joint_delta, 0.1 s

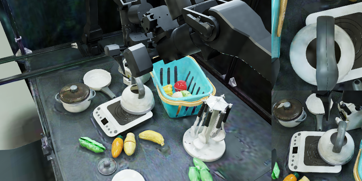R joints 1 74 85 -53 0 -1, -36 -111 340, -8 74 -67, 99 11 0, 86. L joints 10 100 91 -57 6 12, 14 49 184, -7 -41 -91, -99 16 1, 86. Camera -300 -525 672, 35 65 -67, 88 -48 0

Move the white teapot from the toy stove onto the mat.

L500500501501501500500
